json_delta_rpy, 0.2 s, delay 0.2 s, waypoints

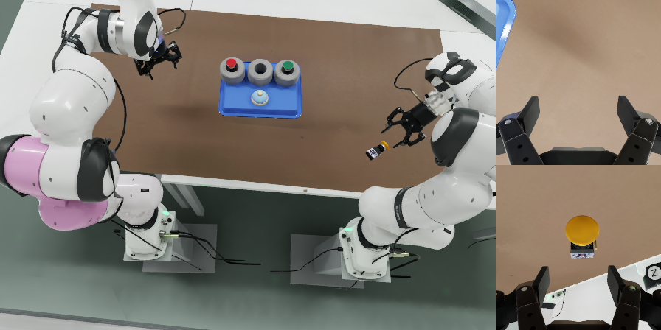R 321 -456 75, -39 55 -74, -82 -58 0, 64. L 434 357 212, 0 0 -100, -56 83 0, 84. Camera -214 19 1117, 35 2 -94, 9 -100 1

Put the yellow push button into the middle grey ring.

{"right": {"position": {"x": 0.7, "y": -7.1, "z": -0.7}, "rotation": {"roll": -0.3, "pitch": -0.1, "yaw": 0.9}}, "left": {"position": {"x": -0.3, "y": -0.3, "z": 0.0}, "rotation": {"roll": 0.1, "pitch": 0.4, "yaw": 0.1}, "grip": 0.97}}
